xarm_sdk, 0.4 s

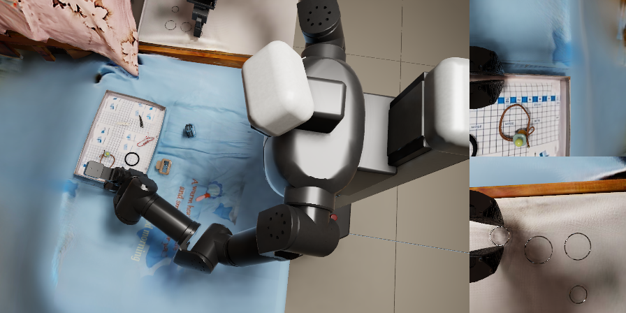R 410 -525 132, 19 -2 -98, -5 -100 1, 29. L 634 122 88, 64 -4 -77, -7 -100 -1, 3. Camera 137 279 1263, 4 -26 -96, -99 -16 0
right.set_servo_cartesian([410.4, -525.0, 131.6, 179.7, -11.1, -2.9])
right.set_gripper_position(269)
left.set_servo_cartesian([634.4, 121.6, 88.3, -179.4, -40.0, -4.5])
left.set_gripper_position(29)

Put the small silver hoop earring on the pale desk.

right.set_servo_cartesian([410.3, -523.9, 130.2, 179.8, -11.2, -3.0])
right.set_gripper_position(257)
left.set_servo_cartesian([634.4, 121.5, 88.4, -179.5, -40.1, -4.4])
left.set_gripper_position(0)
